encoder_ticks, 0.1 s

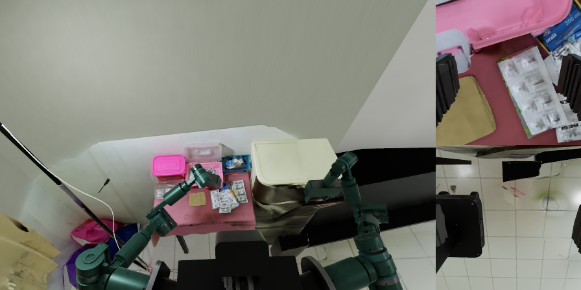R joints -64 49 101 -119 56 142 34, 377 -444 143, 2 0 -100, 1 -100 0, 80. L joints 27 98 -47 -63 -30 98 -44, 513 86 89, 25 -17 -95, -29 -95 9, 65. Camera -126 46 1221, 63 -1 -77, -4 -100 -2
1317,2606,3196,697,2688,3659,2430,80,2360,3163,1509,1329,1711,3168,1549,65

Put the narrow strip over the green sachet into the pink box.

1317,2606,3196,697,2688,3659,2430,80,2383,3168,1535,1313,1713,3158,1426,64
